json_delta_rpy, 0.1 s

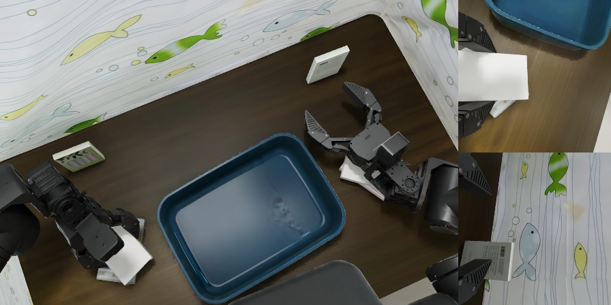R 424 -278 95, 96 25 -14, 26 -97 1, 99. L 289 229 44, -33 -13 -94, -36 93 0, 76. Camera 161 37 1032, 23 -9 -97, -37 -93 0

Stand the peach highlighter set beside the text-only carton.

{"right": {"position": {"x": -5.3, "y": 5.9, "z": 3.0}, "rotation": {"roll": 0.0, "pitch": -0.4, "yaw": 1.4}}, "left": {"position": {"x": 1.2, "y": -7.2, "z": 12.7}, "rotation": {"roll": -1.3, "pitch": -0.2, "yaw": -0.7}, "grip": 0.61}}
